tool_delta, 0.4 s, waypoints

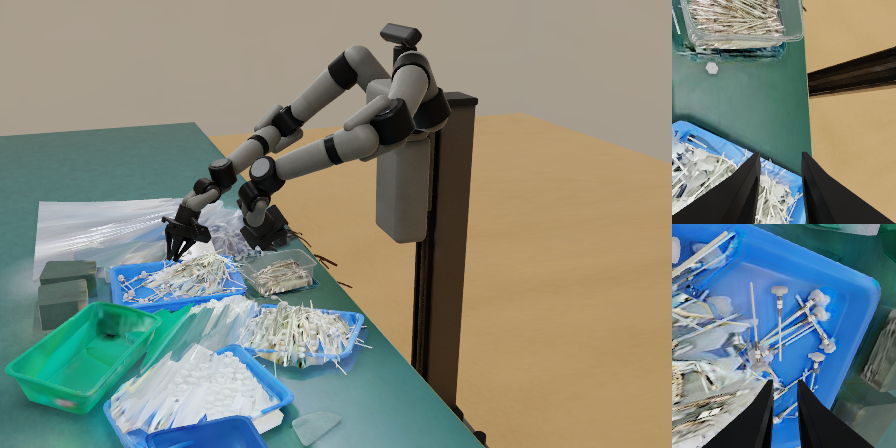R -415 711 1702, -35 90 -26, -72 -44 -54, 15. L -136 635 1602, 34 73 59, 80 -56 22, 26. Base. Camera 833, 0 34 94, 100 0 0

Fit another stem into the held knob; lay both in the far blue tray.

R497496501501500501501 L500500500500499501502 B500500500
